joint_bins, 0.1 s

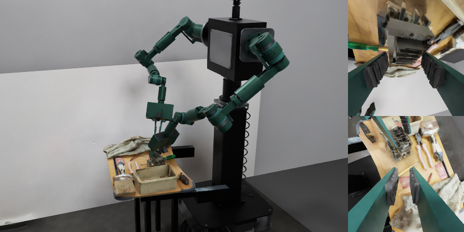R joints -49 64 12 -96 31 58 22, 346 -119 183, 26 40 -88, 90 -42 8, 19. L joints 39 85 8 -63 -38 34 151, 395 -2 112, 24 -48 -84, 92 39 3, 55. Camera 900 1677 966, -32 -88 -34, -94 34 0

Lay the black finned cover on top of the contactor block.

128 128 128 128 128 128 128 56 126 129 128 128 124 132 128 128
